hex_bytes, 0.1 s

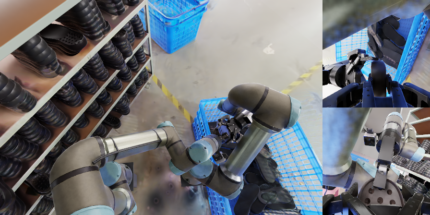R 294 844 274, -81 0 -58, -55 -35 76, 88. L 284 842 265, 51 76 40, -74 63 -24, 29. Camera 1452, -2 88 47, 100 2 0

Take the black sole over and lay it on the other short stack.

829803801800800800000800800800800800800C10
